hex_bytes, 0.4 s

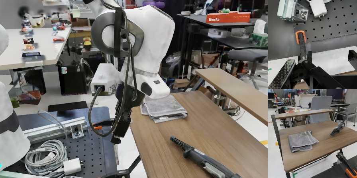R -54 371 464, -34 94 -3, -2 2 100, 68. Camera 497, 0 44 90, 100 0 0

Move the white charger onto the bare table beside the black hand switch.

AA2843AF28B48255793E2
